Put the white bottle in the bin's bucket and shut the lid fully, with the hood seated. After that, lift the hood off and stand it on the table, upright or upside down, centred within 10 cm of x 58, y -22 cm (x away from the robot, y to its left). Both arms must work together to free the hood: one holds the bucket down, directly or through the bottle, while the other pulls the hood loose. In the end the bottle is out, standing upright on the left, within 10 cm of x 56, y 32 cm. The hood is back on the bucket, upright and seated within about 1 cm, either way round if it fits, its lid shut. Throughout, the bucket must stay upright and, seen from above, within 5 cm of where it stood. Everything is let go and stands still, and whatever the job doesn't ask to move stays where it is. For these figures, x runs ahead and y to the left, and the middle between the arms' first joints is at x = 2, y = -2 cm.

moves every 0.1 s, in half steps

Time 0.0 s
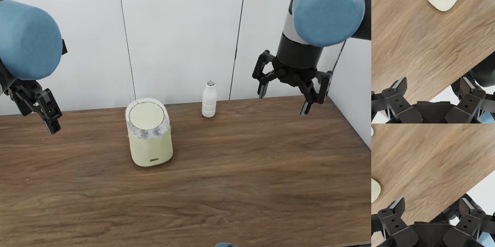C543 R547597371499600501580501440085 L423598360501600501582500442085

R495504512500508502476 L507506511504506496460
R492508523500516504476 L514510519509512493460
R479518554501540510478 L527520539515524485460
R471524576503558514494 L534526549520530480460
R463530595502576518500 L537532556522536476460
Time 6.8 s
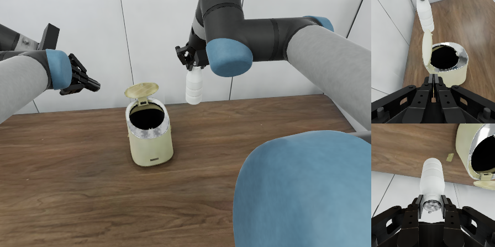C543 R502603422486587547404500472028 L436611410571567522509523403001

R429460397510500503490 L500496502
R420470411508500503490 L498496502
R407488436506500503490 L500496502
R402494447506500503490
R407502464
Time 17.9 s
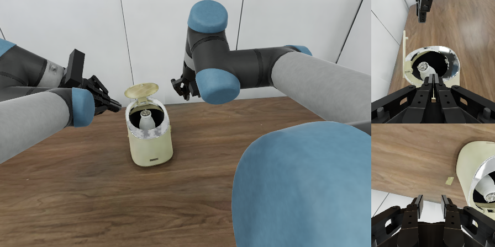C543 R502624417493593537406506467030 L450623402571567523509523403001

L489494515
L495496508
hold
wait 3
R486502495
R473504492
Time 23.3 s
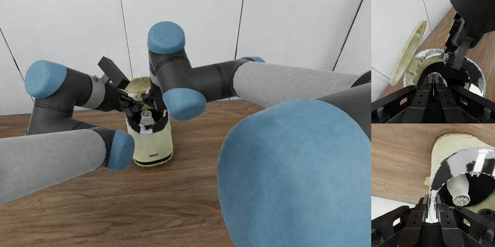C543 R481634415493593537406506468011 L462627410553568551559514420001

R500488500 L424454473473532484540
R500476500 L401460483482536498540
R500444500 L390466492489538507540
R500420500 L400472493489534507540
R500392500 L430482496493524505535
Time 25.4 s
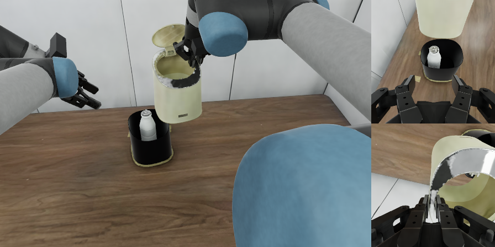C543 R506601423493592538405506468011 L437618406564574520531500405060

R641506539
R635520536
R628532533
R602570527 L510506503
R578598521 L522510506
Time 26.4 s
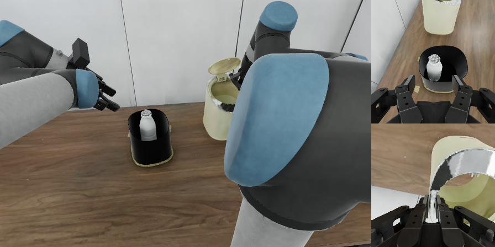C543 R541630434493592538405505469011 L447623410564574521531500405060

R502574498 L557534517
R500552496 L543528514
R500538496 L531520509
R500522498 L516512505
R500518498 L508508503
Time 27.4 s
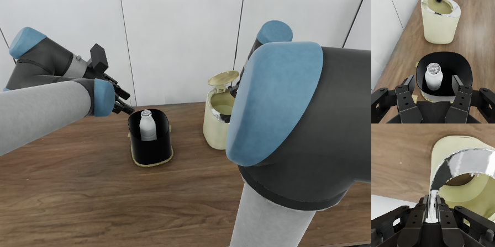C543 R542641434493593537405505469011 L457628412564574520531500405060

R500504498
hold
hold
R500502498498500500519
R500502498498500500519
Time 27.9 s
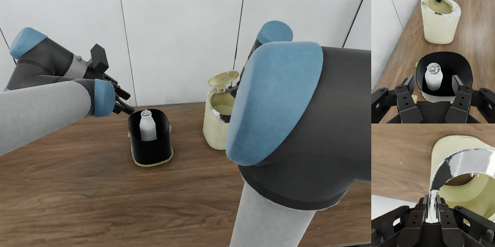C543 R542641434493593537405505469011 L457628412564574520531500405060

R500502498498500500519 L510512505
R500502500500500500508 L519524508
L533540511
L539546510
L539544510
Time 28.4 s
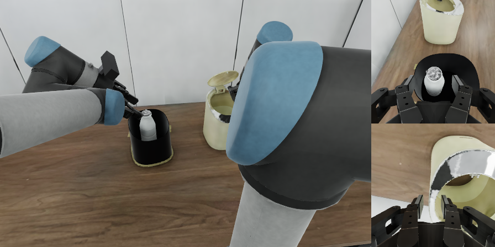C543 R542642433493593537405505469029 L462634414564574520531500405060

L533538509
L525530508
L522526506
L512514503
L504508500
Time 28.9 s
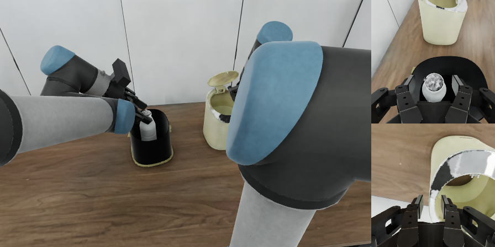C543 R542642433493593537405505469029 L467641416564574520531500405060

hold
hold
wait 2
L500500500500498500460
L500500500500498500460
L500500500500498500460
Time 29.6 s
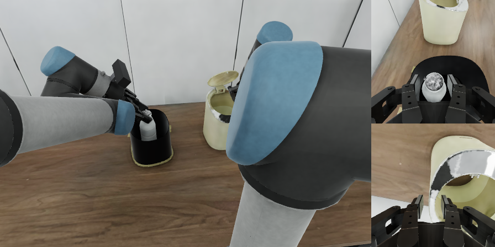C543 R542642433493593537405505469029 L467641416564574521531500405038

L500498500500500500460
L500498500500500500469
L500498500500500500472
L500482500500500500472
L500464500500500500472
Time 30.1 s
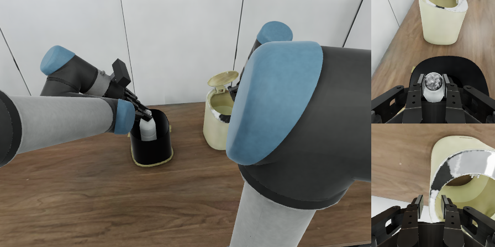C543 R542642433493593537405505469029 L467640416563575520531500405028

R500498500500500500471 L500418500
R500498500500500500471 L502384502
R500498500500500500473 L502352502
R500500500500500500488 L502346502
R500500500500500500489 L490360501
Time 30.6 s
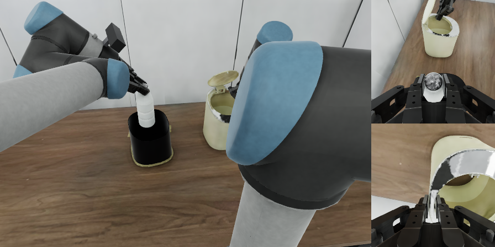C543 R542642433493593537405505469011 L467613416563575520531499405028

R500500500500500500489 L480380500
R496486500 L440426495502494500490
R494474497 L406458492502490500490
R488438495 L365494486500486500490
R485412493 L349506485500486500490
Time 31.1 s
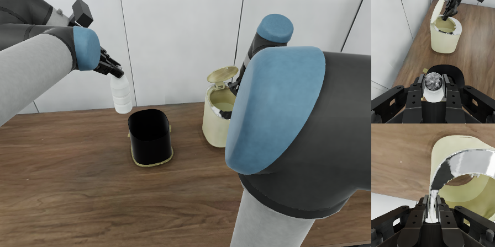C543 R541635433493593536405505469011 L448602414562575524537499407028

R479382492 L343532482500484500490
R475372490 L349550483502482500490
R459372484 L361576484502478500490
R446380477504500500490 L367588486502476500490
R421410467508500501490 L377596487500478498490
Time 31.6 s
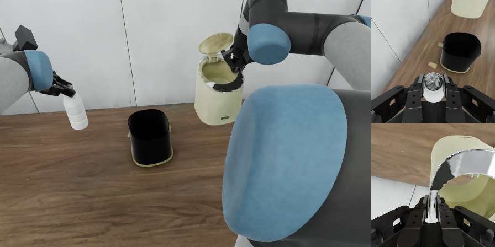C543 R532608429492592537405505469011 L415616410557575534551500414028

R405432457510500503490 L381594487500480498490
R388466452510500503490 L409588490500486500490
R384484450510500503490 L434582492500490500490
R380498449512500503490 L460576494
R382500447512500503490 L470572495
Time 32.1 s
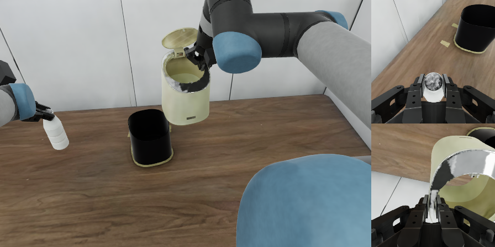C543 R506602419490589545405505469011 L398635408554574539559500419028

R390502450510500503490 L484552499
R396502453510500503490 L492534499
R417506462508500503490 L498516500
R432510470 L498510500
R456514478 L498504500
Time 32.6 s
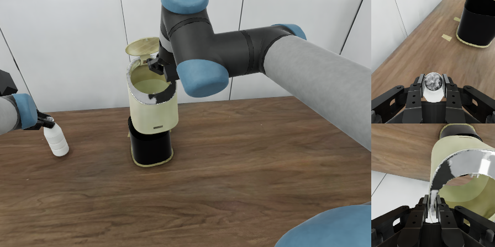C543 R486602410489586550405506469011 L397641408554574539559500419028

R465514483
R485508493
R492506497
hold
hold
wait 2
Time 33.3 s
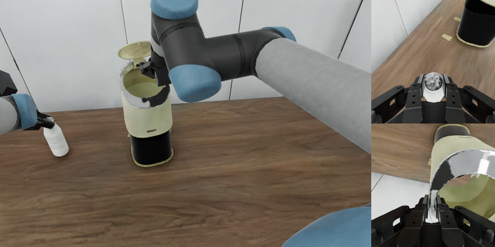C543 R483603409489586550405506469011 L396641408554574539559500419028

R502508496 L500500500500500500532
R505514494502502502490 L500500500500500500532
R505524494 L500500500500500500532
R502528496 L500502500500500500525
R502530498 L496486496500500500513
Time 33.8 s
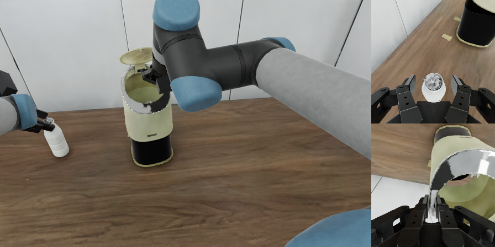C543 R484608408489585551405505470011 L396641408554574539559500419058

R500528500 L491470493
R500520502 L481432486
R500514504 L474404482
R499506506 L495390484506512501500
R497504508 L521394490512522501500
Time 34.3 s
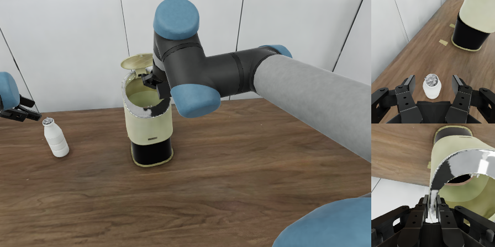C543 R483611409489585551405505470011 L393628404555574538558499418059

R497504512496500500490 L576408505522546502500
R497502514 L611416512530560503500
R494504520490500497490 L623430517530564503500
R492506521488500497490 L607438514528554500500
R492512523484500495490 L573456511518536500500
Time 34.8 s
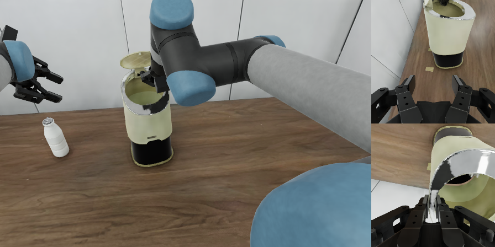C543 R482613412490589545405505470011 L416610406569568525517518403059

R494514522484500495490 L550468506514524499500
R496514520486500495490 L522480502506510501500
R497514516488500497490 L510486501504506500500
R497514508494500499490 L502490500
R498514504 L502492502
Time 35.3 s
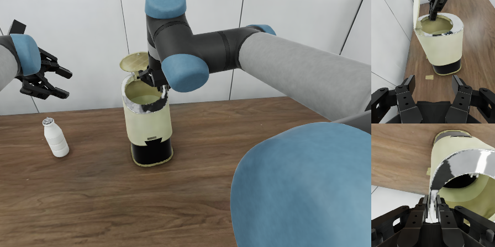C543 R481617416493592537405505470011 L420608407571567522510522403059

R500508500 L502494502
R500504500 L502494502
L502494500
L500496500
hold
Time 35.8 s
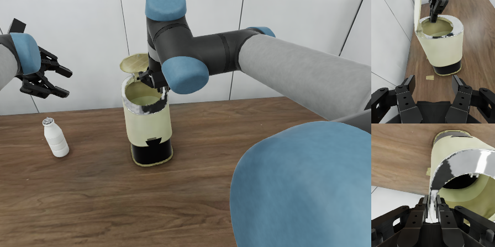C543 R481617416493592537405505470011 L420607407571567523510522403059

hold
hold
hold
R502516500 L512502503500500500460
R502530498 L524506506500500500460
R502558498 L541510510500500500460
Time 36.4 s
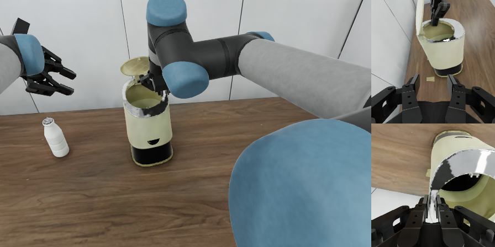C543 R481621415492592537405505470011 L423607408571567523510523403038

R500576498 L551514509500500502460
R500584498 L557516509500500500469
R500576500 L557518509500500500481
R500554500 L545514508498500500494
R500536500 L536514505
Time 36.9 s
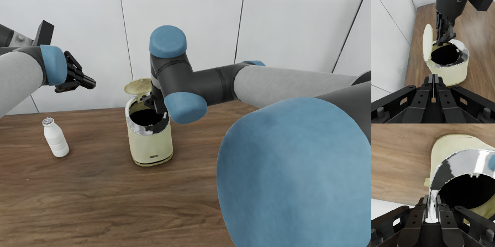C543 R481636415492592537405505470011 L435610410571567523510523403001

R500520500 L518510502
R500514500 L508508501
R500510500 L500508498
R500510500 L500508498
R500510500 L500504498
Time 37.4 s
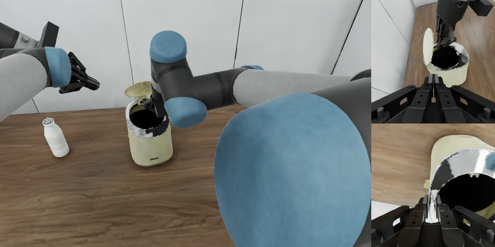C543 R481638415492592538405505470011 L436611410571567523510522403001

R500510498 L500502500
R500508498
R500508498
R500506500
R500506500
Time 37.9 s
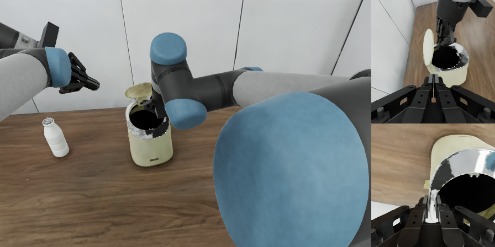C543 R481639415492592538405505470011 L436611410571567522510522403001

R500506498
R500506498
R500506498
R500506498
R500506498
R500506498
R500504498498500498519
R500504498498500498519
R500506498498500500519
R500504500500500500508
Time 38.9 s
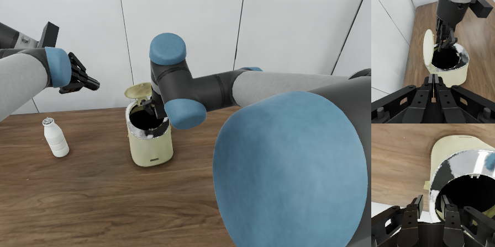C543 R481640415493592537405505470030 L436611410571567522510522403001

R501488494
R503472488
R512442481 L511498507
R522420480 L523496512
R556414499 L552490527
